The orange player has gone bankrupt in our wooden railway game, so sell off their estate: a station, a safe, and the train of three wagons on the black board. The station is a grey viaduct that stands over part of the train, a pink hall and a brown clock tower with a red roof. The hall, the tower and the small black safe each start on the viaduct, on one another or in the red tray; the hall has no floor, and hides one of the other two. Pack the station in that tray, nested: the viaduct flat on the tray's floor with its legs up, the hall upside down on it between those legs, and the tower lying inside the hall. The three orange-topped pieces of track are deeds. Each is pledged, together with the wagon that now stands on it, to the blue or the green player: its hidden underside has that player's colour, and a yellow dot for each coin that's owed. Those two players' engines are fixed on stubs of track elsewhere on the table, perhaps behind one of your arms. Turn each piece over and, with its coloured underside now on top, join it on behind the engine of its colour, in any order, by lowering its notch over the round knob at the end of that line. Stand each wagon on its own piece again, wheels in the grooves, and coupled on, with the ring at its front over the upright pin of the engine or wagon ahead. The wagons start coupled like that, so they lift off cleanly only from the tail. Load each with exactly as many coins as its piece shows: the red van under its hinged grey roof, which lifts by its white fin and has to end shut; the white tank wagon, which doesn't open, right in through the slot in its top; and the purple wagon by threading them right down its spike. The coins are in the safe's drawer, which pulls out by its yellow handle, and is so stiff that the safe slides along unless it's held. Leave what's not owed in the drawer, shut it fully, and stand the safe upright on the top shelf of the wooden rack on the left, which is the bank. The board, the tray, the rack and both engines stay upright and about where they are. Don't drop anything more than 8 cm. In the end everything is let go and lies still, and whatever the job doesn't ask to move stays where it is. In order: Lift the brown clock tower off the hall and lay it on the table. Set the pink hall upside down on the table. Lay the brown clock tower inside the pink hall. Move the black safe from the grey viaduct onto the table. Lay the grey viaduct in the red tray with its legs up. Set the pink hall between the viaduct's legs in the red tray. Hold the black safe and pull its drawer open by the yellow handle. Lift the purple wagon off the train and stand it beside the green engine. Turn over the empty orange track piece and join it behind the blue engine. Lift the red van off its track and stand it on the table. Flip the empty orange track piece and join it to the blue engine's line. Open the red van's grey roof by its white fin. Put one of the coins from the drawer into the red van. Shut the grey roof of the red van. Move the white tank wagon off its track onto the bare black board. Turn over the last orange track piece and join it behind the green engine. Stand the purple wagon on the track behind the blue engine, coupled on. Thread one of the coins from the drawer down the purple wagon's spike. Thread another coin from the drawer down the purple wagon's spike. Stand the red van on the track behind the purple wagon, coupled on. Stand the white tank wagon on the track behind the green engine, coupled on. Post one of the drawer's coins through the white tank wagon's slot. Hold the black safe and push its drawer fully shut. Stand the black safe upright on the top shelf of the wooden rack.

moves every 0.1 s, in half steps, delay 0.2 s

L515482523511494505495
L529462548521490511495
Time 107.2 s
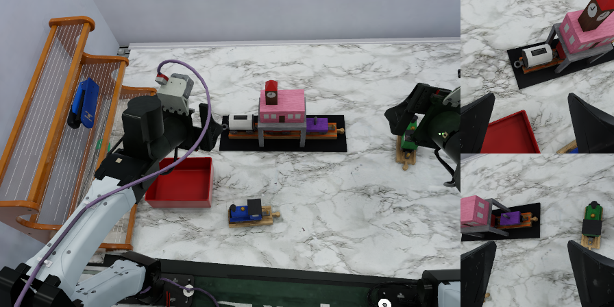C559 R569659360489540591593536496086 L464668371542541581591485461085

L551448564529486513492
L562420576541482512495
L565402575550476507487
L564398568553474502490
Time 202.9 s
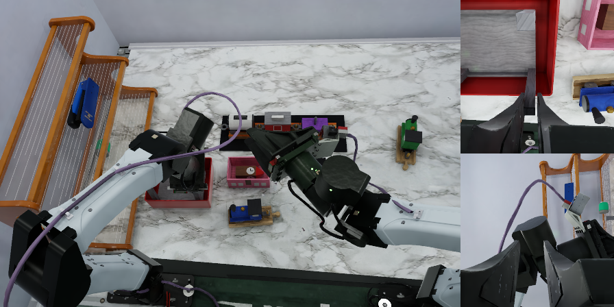C559 R491646347445493583487599499029 L455697343499594533600503495012

L504508504
L504508504
L505508503
L505508503
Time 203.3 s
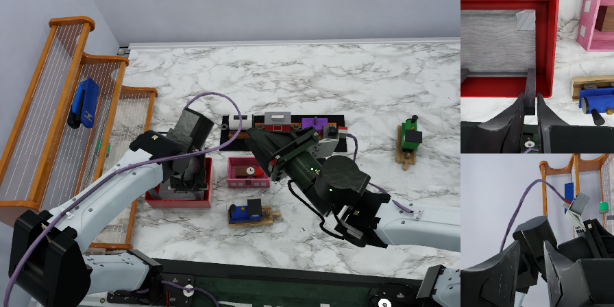C559 R491646347445493583487599499029 L455697343499594533600503495012

L505508503
L505508503
L505508503
L504508502
L504508502
L502506501
L502506501
L503504499
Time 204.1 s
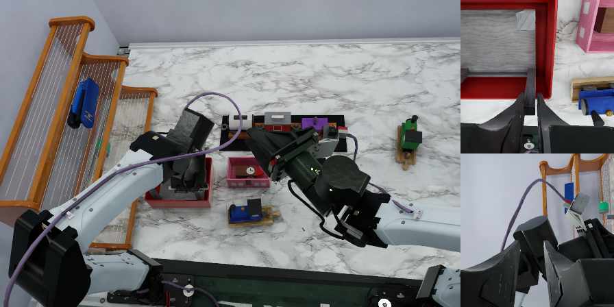C559 R491646347445493583487599499029 L455697344499594534600502495012

L503504499
L501504498
L501504498
L501504498
L501504498
L501504498
L501504498
L501504498
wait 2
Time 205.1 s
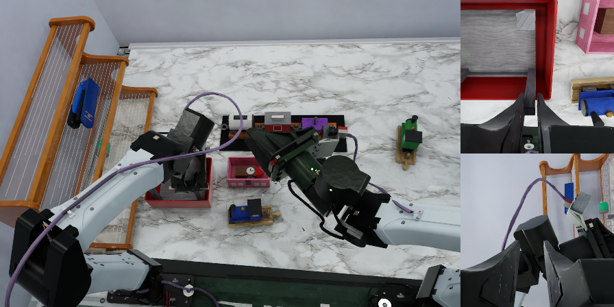C559 R491646347445493583487599499029 L455698344499594534600503495012

L501502498500500500519
L501504498500500500519
L501502498500500500518
hold
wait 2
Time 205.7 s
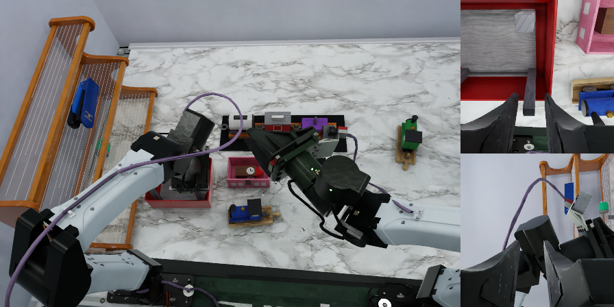C559 R491646347445493583487599499029 L455698344499594534600503495030

hold
R519498521504506484500 L502478496501498498500
R538498544508512466500 L499456493501496498500
R578506568512520441500 L496432489
R609498582515524425500 L496410489503496499500
R636492573518520411500 L502406487500506500500
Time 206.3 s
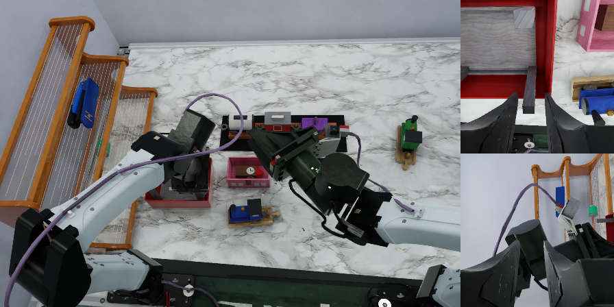C559 R495651352448501586501600499029 L455696343499595532600503495030

R649502559513518399500 L505416480493514501500
R656518536504512394500 L514446489489534504511
R655528517496508397500 L524472501487552507511
R631528497491502411500 L534494508485566508515
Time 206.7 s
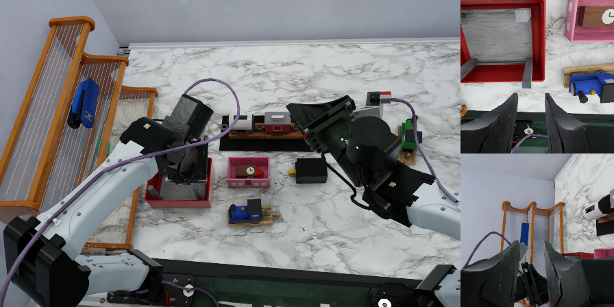C559 R519650365466513593541591502029 L457683343501594535600502491033

R611524484489498423500 L540500514486576506508
R565512481492494449500 L541496516490576502515
R530500484496492469500 L540492518492574498510
R505490489500492487500 L546494523496578496512
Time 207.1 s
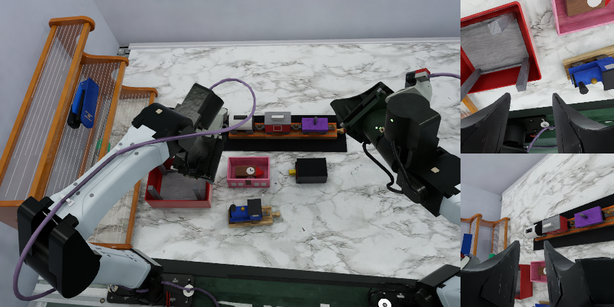C559 R539656365479530593572569495029 L462685345505597526592505462050

R498482495504494496500 L553496529496584494506
R498472499506496501500 L554498530497582492516
R498470499508498502500 L553496529498576490512
R498470499508498502500 L557498533500578487514
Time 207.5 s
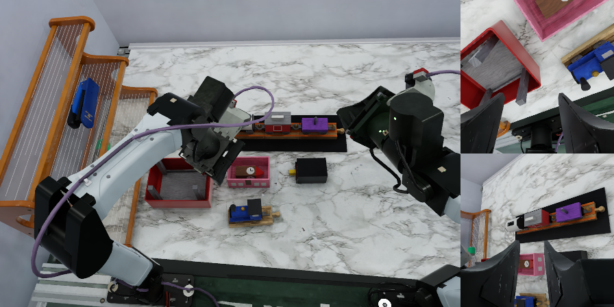C559 R539659364478534591577564494029 L467688348512598518573504432066

R500470500508498502500 L564500537502586483506
R498470499508498502500 L574504540503592481510
R498470499507498504500 L577508539505594478506
R500470500507498504500 L581514539508594475500
